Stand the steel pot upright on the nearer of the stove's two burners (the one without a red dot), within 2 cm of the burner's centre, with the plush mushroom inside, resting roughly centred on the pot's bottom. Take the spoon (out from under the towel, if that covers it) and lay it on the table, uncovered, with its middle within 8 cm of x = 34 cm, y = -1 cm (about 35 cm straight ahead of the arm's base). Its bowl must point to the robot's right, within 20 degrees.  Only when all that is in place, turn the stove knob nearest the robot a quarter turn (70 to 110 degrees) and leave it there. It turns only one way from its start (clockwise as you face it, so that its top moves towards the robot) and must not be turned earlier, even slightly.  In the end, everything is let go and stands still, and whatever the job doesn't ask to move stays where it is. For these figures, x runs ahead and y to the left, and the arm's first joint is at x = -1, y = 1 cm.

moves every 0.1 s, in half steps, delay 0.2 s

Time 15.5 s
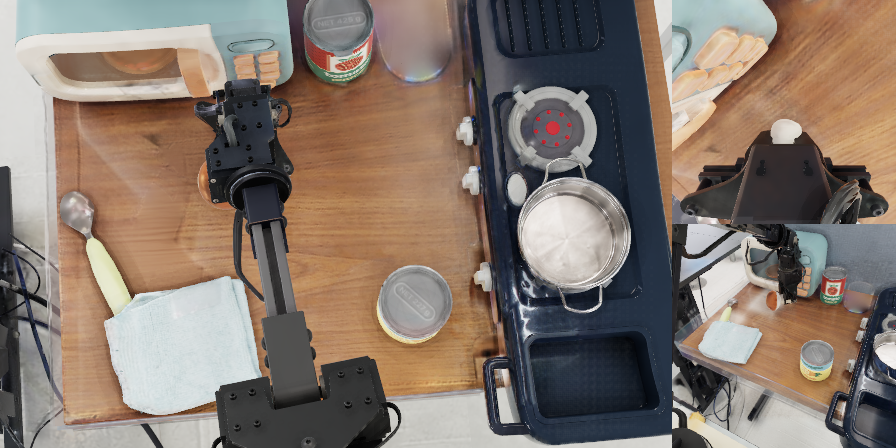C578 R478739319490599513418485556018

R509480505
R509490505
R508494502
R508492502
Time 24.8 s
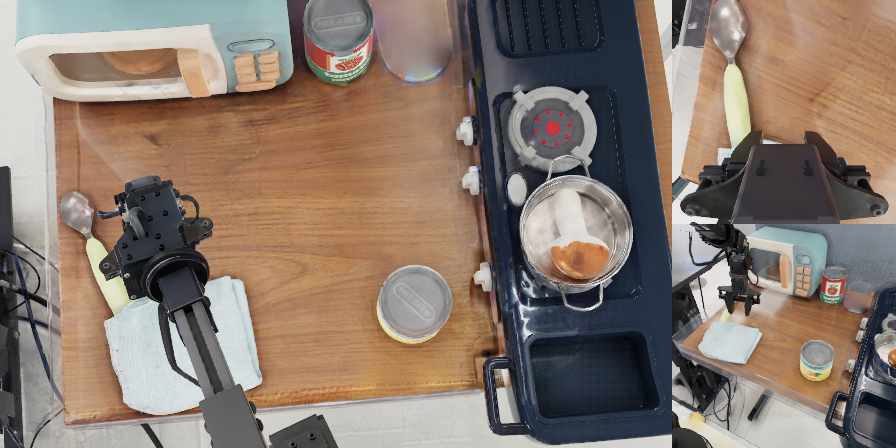C578 R458741293485599494411484457034

R464502494498500503500
R469500498
R475500499
R476498497
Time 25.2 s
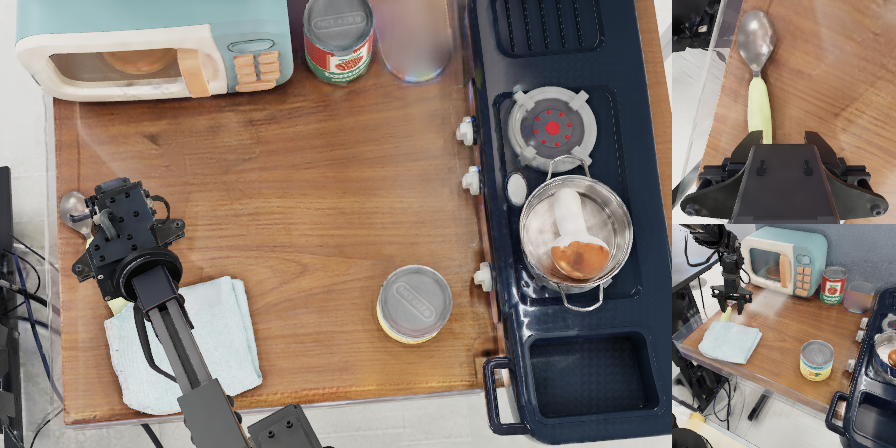C578 R452743293485599494412484455034

R476498497500502504500
R479500497
R478498498
R482498499
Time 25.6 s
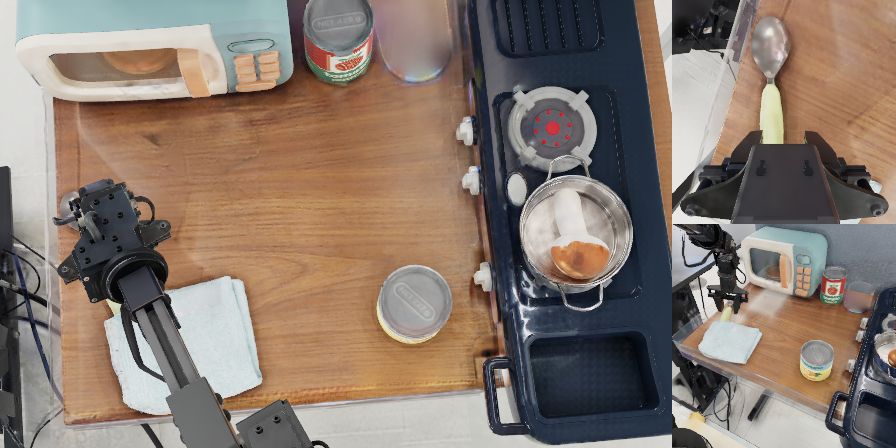C578 R449743292485599494412484455034

R487496499
R491496499498504503500
R493496500498504503500
R491496499
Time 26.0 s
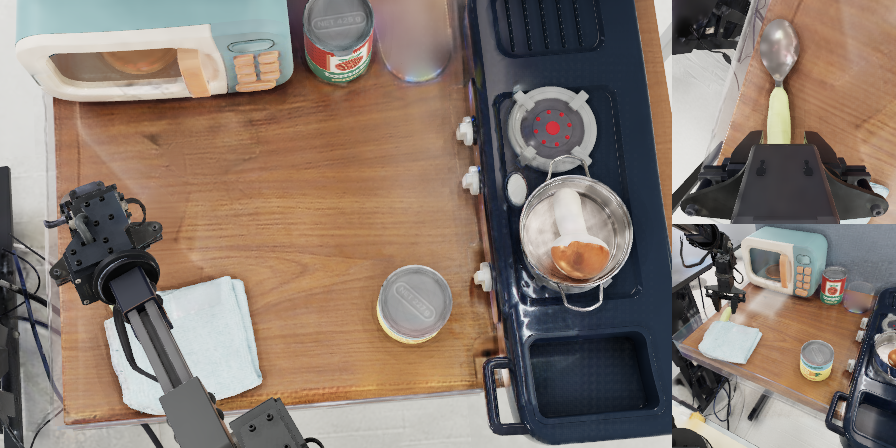C578 R448743292485599494413483454034

R493496500
R496498500
R497498498
hold
